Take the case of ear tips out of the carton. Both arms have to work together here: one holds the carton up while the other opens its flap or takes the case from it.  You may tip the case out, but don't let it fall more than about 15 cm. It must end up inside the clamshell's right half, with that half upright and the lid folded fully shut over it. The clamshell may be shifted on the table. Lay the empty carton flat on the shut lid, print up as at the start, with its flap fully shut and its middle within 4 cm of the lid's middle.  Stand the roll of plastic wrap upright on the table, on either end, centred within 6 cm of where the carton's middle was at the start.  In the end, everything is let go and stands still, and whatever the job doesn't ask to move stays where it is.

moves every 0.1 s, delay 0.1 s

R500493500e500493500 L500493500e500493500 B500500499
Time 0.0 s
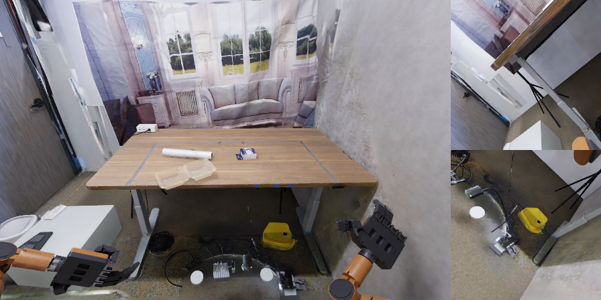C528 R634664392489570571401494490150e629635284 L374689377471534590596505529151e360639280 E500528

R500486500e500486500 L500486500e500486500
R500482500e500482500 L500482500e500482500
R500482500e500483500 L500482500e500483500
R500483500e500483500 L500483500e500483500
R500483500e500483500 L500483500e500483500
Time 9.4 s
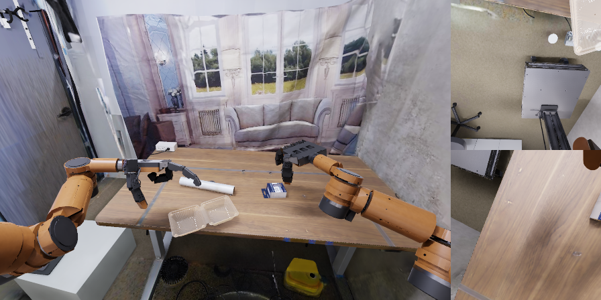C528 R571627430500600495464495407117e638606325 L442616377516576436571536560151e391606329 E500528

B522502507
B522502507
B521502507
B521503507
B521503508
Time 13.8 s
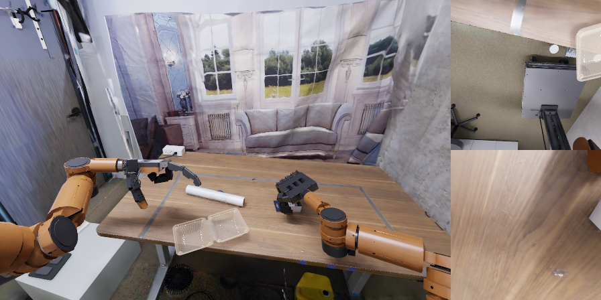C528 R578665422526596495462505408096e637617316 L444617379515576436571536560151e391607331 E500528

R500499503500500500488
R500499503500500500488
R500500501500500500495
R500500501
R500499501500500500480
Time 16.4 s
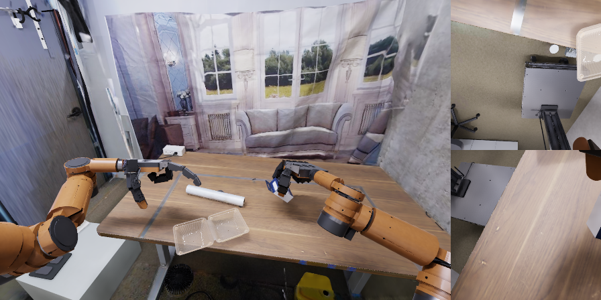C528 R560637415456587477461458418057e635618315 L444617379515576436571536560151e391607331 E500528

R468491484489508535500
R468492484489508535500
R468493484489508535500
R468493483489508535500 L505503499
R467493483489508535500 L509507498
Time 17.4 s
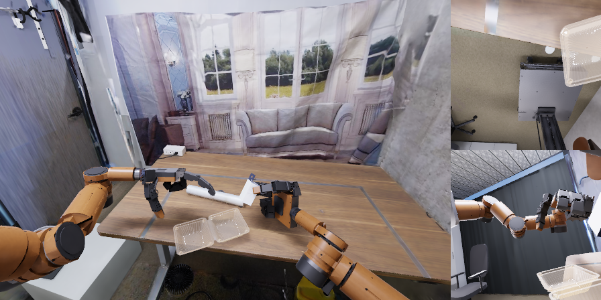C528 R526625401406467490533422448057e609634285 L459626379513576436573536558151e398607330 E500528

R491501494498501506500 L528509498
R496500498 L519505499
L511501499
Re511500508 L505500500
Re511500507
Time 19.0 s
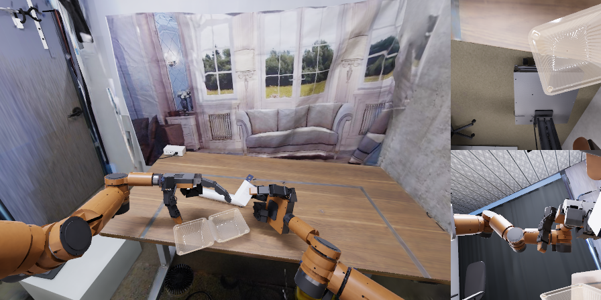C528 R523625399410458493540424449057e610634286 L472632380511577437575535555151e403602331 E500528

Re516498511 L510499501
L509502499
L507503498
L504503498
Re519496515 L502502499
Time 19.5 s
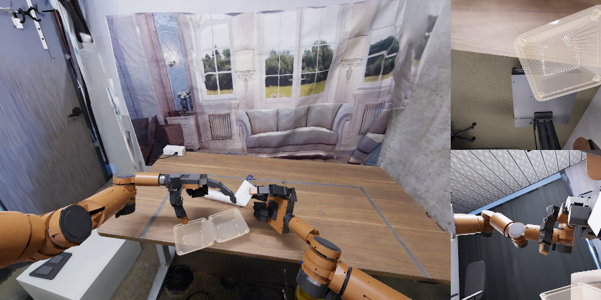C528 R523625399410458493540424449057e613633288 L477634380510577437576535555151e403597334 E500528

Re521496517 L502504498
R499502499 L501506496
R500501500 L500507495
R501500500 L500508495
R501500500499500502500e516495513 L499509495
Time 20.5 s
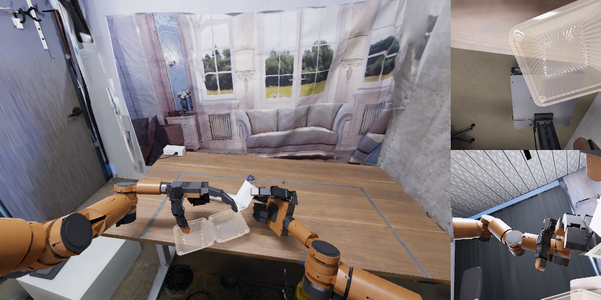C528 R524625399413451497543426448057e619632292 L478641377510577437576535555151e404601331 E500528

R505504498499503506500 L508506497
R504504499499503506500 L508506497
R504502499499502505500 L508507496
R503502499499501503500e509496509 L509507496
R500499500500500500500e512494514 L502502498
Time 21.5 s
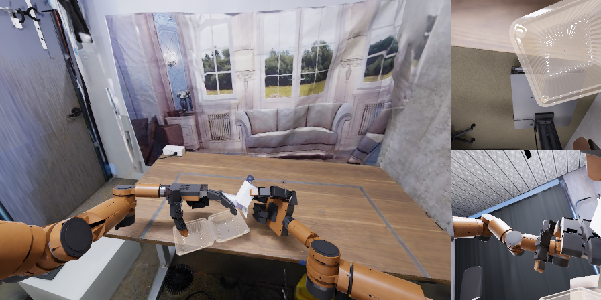C528 R523625399411455495541425448057e624630297 L475642375510576436577535554151e403603330 E500528

L479488505
Re508495509 L484490504
R502502500e508496508 L491494502
R502503500 L498499501
R501503500
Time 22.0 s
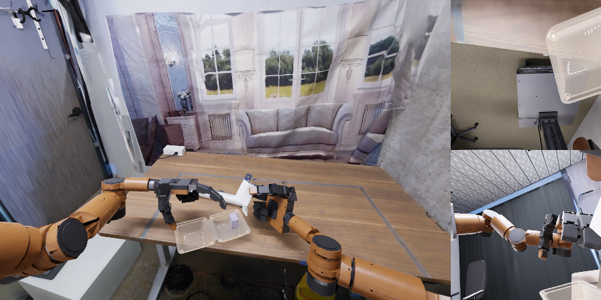C528 R523624399409458492540424449057e626629300 L467637377510577437576535554151e400605331 E500528

R501503500
R501502500
hold
hold
hold
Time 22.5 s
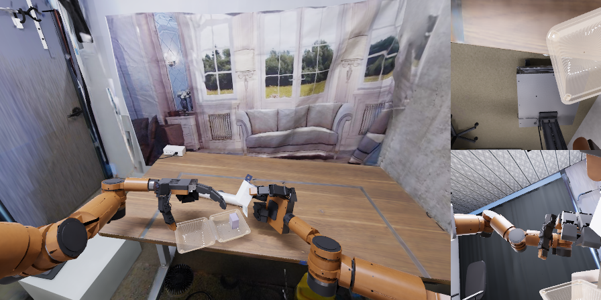C528 R523625399410458493540423449057e626629300 L467637377510577437576535554151e400605331 E500528

hold
R502493499499502504500 L501496499500500499500
R503487499498504508500 L502493498501499498500
R505475498497508516500 L505486495501496494500
R508463497495512524500 L508480492501494491500
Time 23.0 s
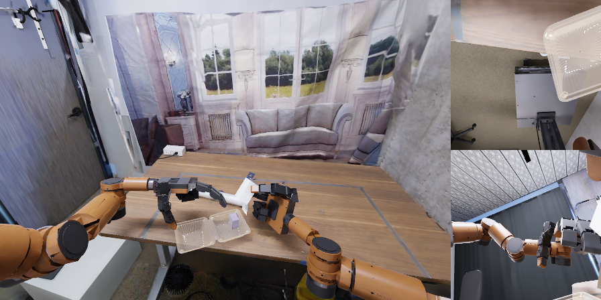C528 R524620399415448499545427449057e624629298 L468634377514577437576532556151e402607328 E500528

R507457496493514528500 L512478492501490486500
R506453495493516530500e466497494 L515475494502487480500
R503460494495513526500e471493503 L520490490501488482500
R499466494496509520500 L525505485500490485500
R499479496497506512500 L524507489500494491500e509511473
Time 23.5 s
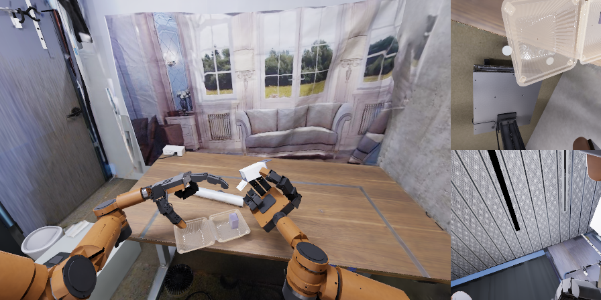C528 R529597398455414525563449441057e609630294 L476625372548569446569507572151e413616312 E500528

R499490498499503506500 L521506495500497496500e500508485
R500496500e506494516 L517503498
Re512494520 L513496502
R499498499 L505492504
L499490505e490504503
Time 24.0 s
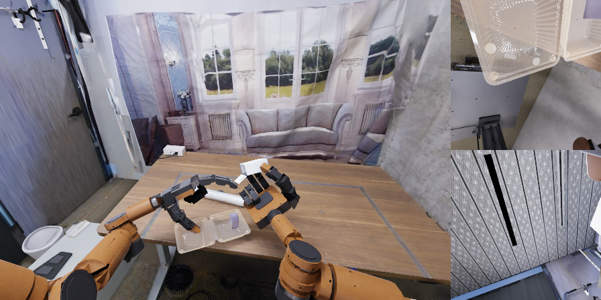C528 R529593397464411529564454439057e606627298 L485626371555566449566503575151e416618305 E500528

Re507495512 L496490506e486506503
Re509493516 L493491504
R499498500 L495488506
L499487507
L505486508e493499507
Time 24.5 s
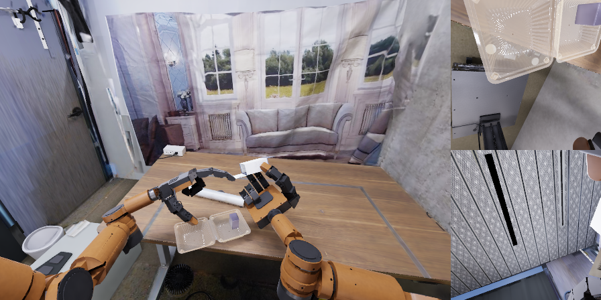C528 R529593397464411528564454439057e608626301 L483620374555566449566503575151e412619308 E500528

Re509492517 L510486509e492498508
Re509491519 L510490507
L510491507
L508493505
L506495503
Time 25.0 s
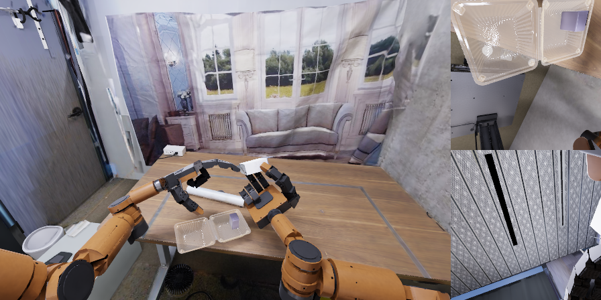C528 R529593397464411528564454439057e609624305 L488614379555566449566503575151e411616311 E500528

Re505493512 L503498501e494501502
Re505494510 Le493503501
hold
hold
hold
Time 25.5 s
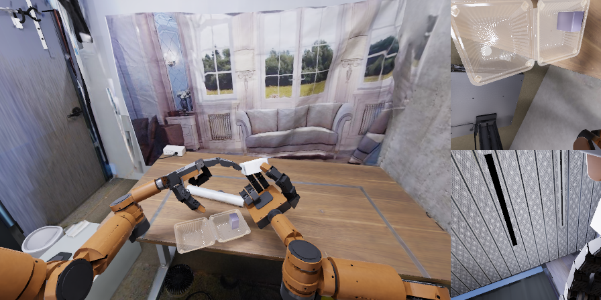C528 R529593397464411529564454439057e610623307 L489613379555566449566503575151e410616312 E500528

hold
hold
hold
hold
hold
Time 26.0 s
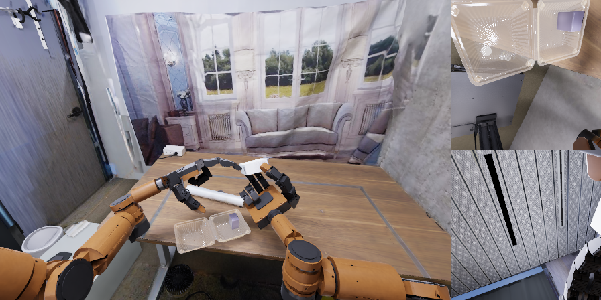C528 R529593397464411529564454439057e612623308 L489613379555566449566503575151e410617312 E500528

R506499502 L494501498
R513498503 L487502497
R523503506501498488500 L486508499502497505491
R530507508502496477500 L488513501505495511491
R529510508503495471500 L497517504506493514489e485514489
R524513506504494465500 L505517507507492516489e486512489
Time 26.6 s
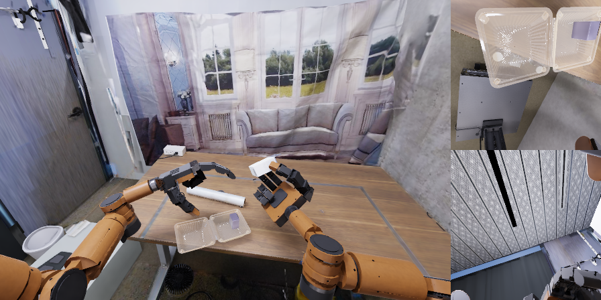C528 R538595399441423524554440441057e626622310 L484617379550574455561506579137e407621308 E500528

R524514506505495464500 L508518506508492518489
R523513506505494465500 L508516507508492517489
R523512506504494465500 L507516505508492517489
R522512505504495464500 L506516504508492517490e490506494
R522512506504494464500 L503516500508492517490e487507494
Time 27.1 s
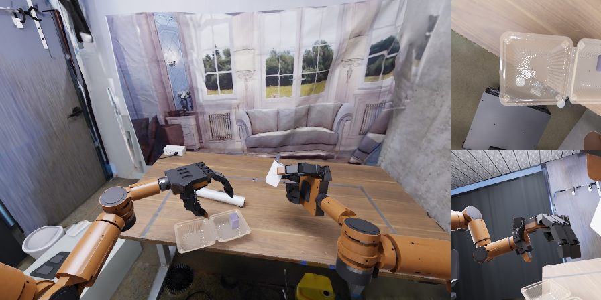C528 R550604402402482510508421439057e648612317 L488627383527593475544512589108e404625303 E500528

R521511506504494465500 L501517497509492518490
R522510506505494465500e512481509 L500516493509492517490
R521511506505494465500e507484508 L498516491508492516490e502504485
R520511506504494466500 L495516487508492517490e502504483
R519511505504494465500 L493516485509492518490
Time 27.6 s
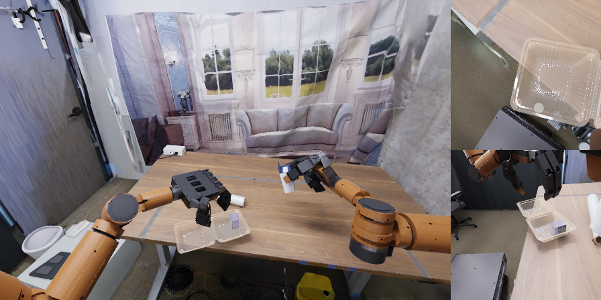C528 R562612404415552499463437431057e656599324 L487637380497600492525508597081e404627295 E500528

R520511506505494464500 L492516481508492517490
R519511506505494464500e490494508 L491516477507492516491e513501465
R518511505504494467500e487502505 L491515475506492515492e507501469
R515512504503494469500 L489514476507493516491
R513509504503496474500 L491512479506494513495
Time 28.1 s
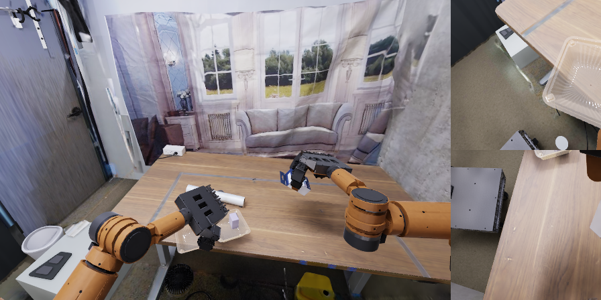C528 R574619407470595497442479422057e653593329 L481646369464593504507499600056e410628279 E500528

R510507503503496479500 L493509483505495510495e493502497
R506505502502497486500e492512497 L495506489504498507500e493502503
R504503501501499492500e492517494 L497503495503499505500
R501504499 L499502498
Le498500504
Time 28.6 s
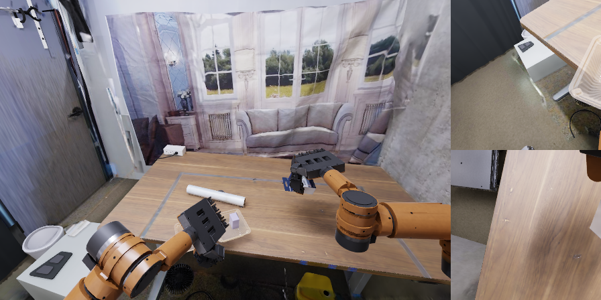C528 R578623408500600500443500418057e649594330 L478650363451587508501492600050e409629275 E500528

Le497501505
hold
hold
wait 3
L497505501
L494511501
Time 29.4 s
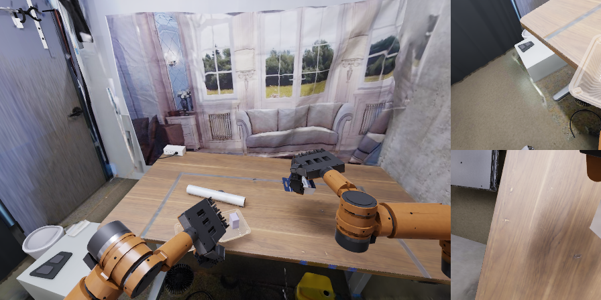C528 R578623408501600500443500418057e649594330 L478650363451587508501492600050e407629276 E500528

L488524502
L483533503e476510496
L483529503499500500492
L486522503499500500492
L491513504500500500488e495503491
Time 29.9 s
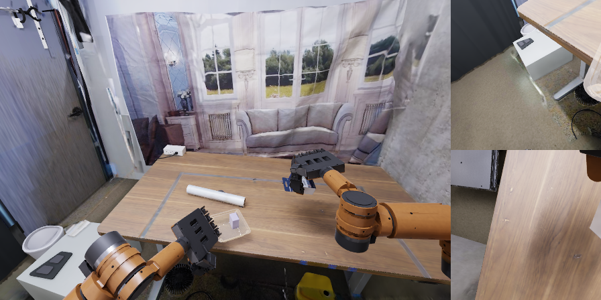C528 R578623408501600500443500418057e649594330 L471663364451587507501492600040e399633275 E500528

L494507504500500500487e501501490
L496506503500500500488
L497503503500500500489
L498501503500500500493
L500499503500500500494
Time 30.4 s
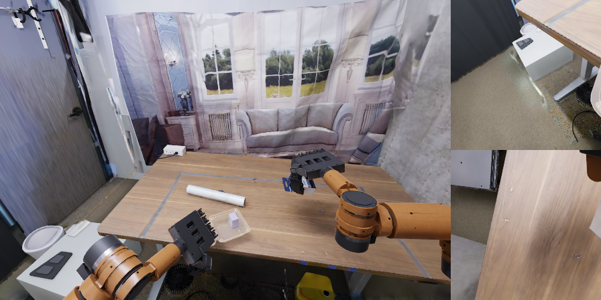C528 R578623408501600500443500418057e649594330 L468666366451587507501492600009e396634274 E500528

L497497507499503502496e496501510
L493495511499507504500e487502523
L489492517499510505500
L486491521499513507500
L485488525499514509500
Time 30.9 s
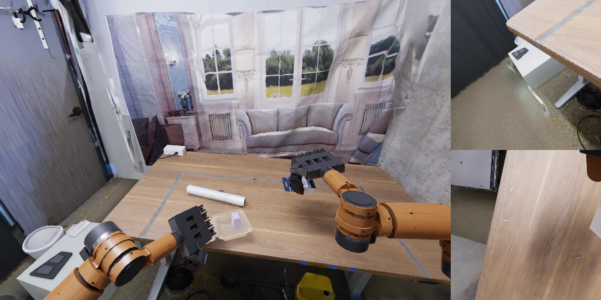C528 R578623408501600500443500418057e649594330 L465664372446583512515495599000e389633287 E500528

L484487527499514510500
L486486527501514510500
L486486527501514510500
L487485527501513511500
L488485527502513513500
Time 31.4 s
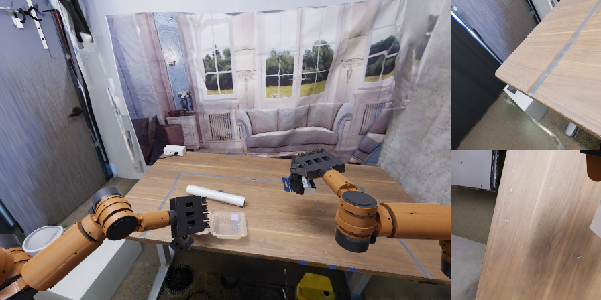C528 R578623408501600500443500418057e649594330 L457658386436572529542501591000e376622315 E500528

L490484526503513516500
L492482526504513518500
L498479520506510521500
L502477515507507524500e538479513
L510476506508505525500e549481505
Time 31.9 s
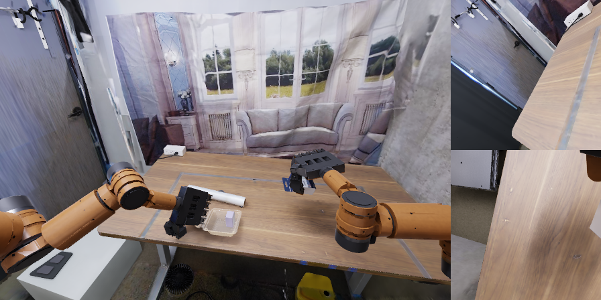C528 R578623408501600500443500418057e649594330 L453649399423541550559514579000e382607329 E500528

L515477497509502525500
L519478495510501526500
L521480494510501526500
L521484492508501524500
L520487492508500522500
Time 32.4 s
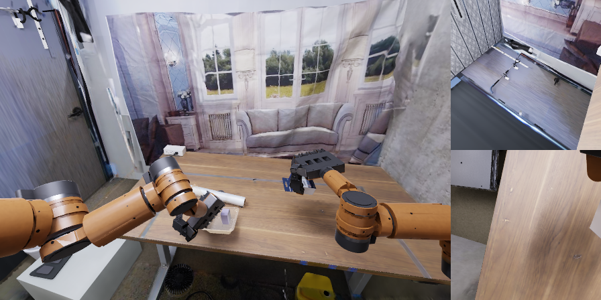C528 R578623408501600500443500418057e649594330 L460638398417490555550529582000e411595327 E500528

L515491494506501515514
L511495496503501508507
L504499499501500504513e513498489
L501500499500500501515e504505494
L500503498500499500519
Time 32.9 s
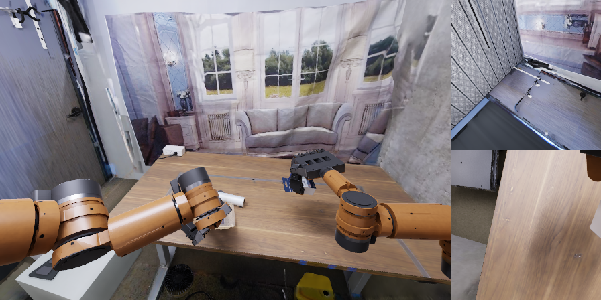C528 R578623408501600500443500418057e649594330 L465635396422468554544532584019e427588318 E500528

L501502499500500500515
L500502493500500500516
L499502487500500500512
L517499482497501491500
L533495478494500483500
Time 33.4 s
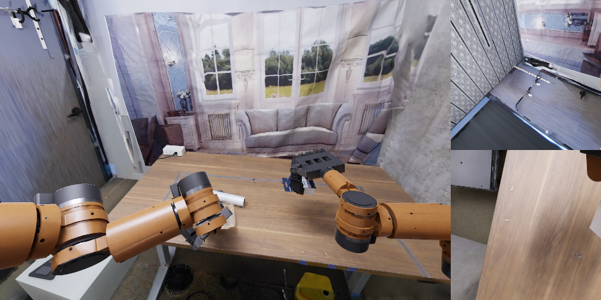C528 R578623408501600500443500418057e649594330 L467635391421471554545531584049e426590317 E500528

L530482492491499475516
L525471508489498467516
L519467518489496465523
L516466522489496465519
L515467524490496465524
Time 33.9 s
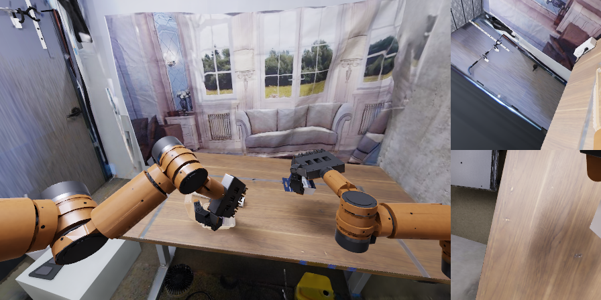C528 R578623408501600500443500418057e649594330 L482623392419530551557518580081e420591324 E500528

L513468524490496466519
L498479525489496466520
L484490527489496465515
L468503530488496466517
L455513532488496466512e466539492
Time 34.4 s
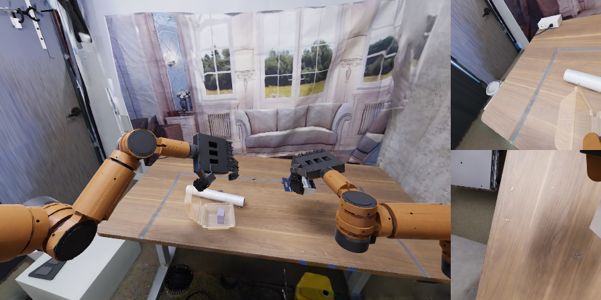C528 R578623408501600500443500418057e649594330 L482611406457584534556495582123e406598329 E500528

L454515530489496467514e475533488
L456515527488496468511
L465512522490497474510
L472509518493497480507
L482505512495498487500
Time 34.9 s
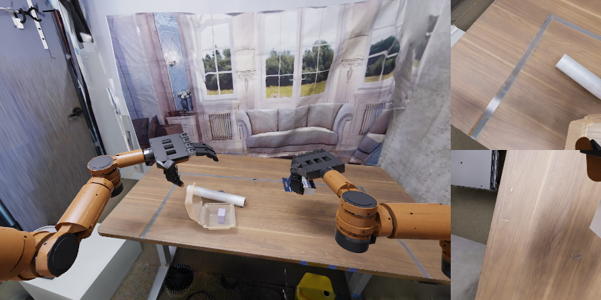C528 R578623408501600500443500418057e649594330 L461616421511598515545482588148e394611327 E500528

L490504506497499492500
L496501503499500496500
hold
hold
hold
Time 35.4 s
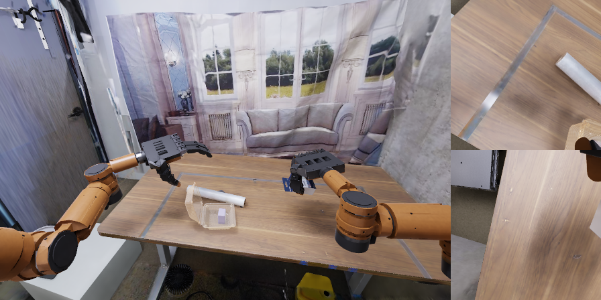C528 R578623408501600500443500418057e649595330 L457618424521597511542481589149e394612327 E500528

hold
L498505497500498500500
L496511494500497500500
L493525486500494500500
Re497510495 L491535480500491500500
Re496512494 L496533481500492500500
L501526483499493500500
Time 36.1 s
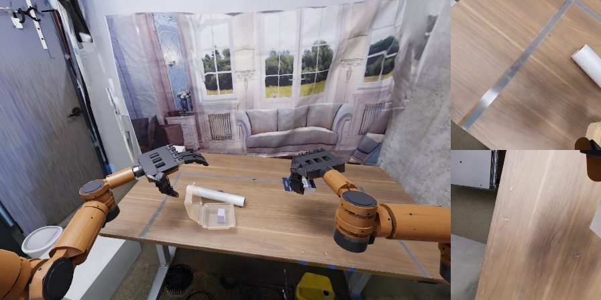C528 R578623408501600500443500418057e648596329 L454629417519597514532480593149e395621315 E500528

L510510490499496501500
L516495498
L516490501499500501500
Re496511495 L515491501498500502500
Re496511495 L515490501498500502500e498496506
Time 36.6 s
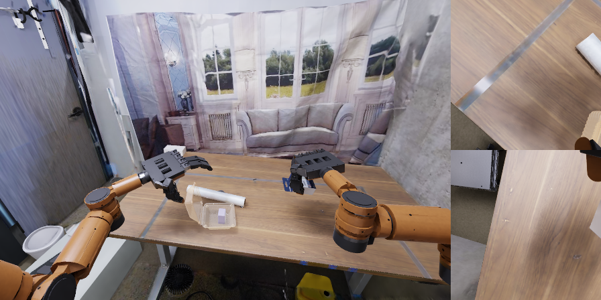C528 R578623408501600500443500418057e648597329 L460631414517598513527483595149e400624309 E500528

L514490501498500502500e496496507
L514493501499500503500
L515493501499500503500
L516494501498500503500
L516495502
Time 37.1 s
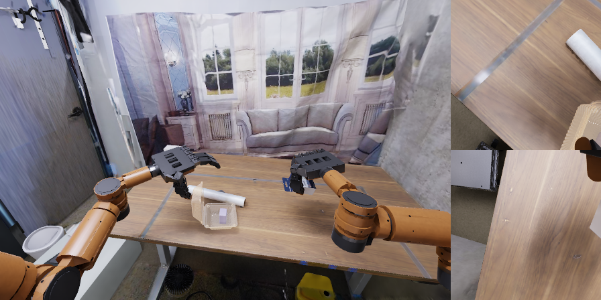C528 R578623408501600500443500418057e647599328 L468627415512599509528488595148e402621312 E500528

Re497507496 L518497501498500503500e501493508
Re497507496 L520500501497501504500e501491510
L522503502498501504500
L525505501497500504500
L530508501496500505500
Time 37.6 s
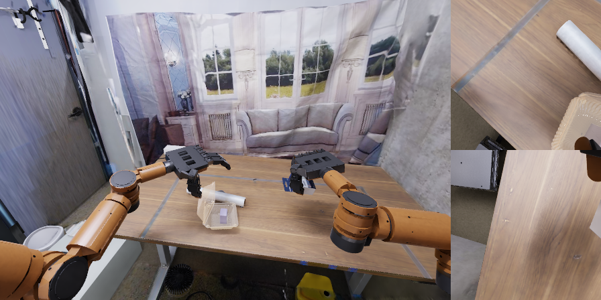C528 R578623408500600500443500418057e647601327 L479627415505600504528495596148e406615316 E500528

L533510502496500505500
L534512501e512484507
L535515500e511486504
L530519500
L526519499
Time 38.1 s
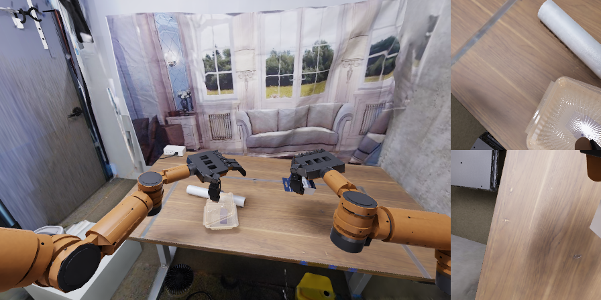C528 R578623408501600500442500418057e647601327 L497635416499600501528499596149e413607319 E500528

Re497506497 L508490500
Re497506497 L492461501
R493499499499499500500 L473461505501499501500e471507514
R488497498499498499500 L462464504501497501500e468510512
R475494495500495499500 L450488502500494503490
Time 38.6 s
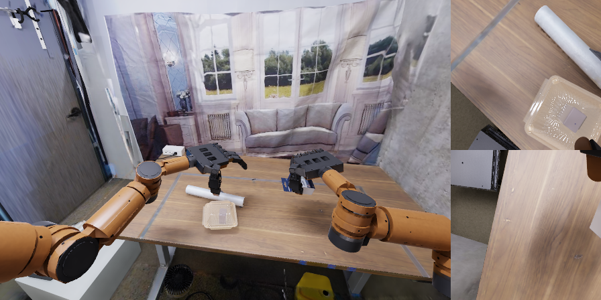C528 R576622408501600499443500418057e644602327 L494624416501600498527502596148e409606322 E500528

R463492492499492498500 L443506501499492502490
R454490490498491498500 L442513499498492501493
R447488490498490498500e461501506 L442513498498492501493
R446488490499490497500e458501503 L442514498498492502492e482520486
R446489488498490498500 L442512498498492501492e485517486
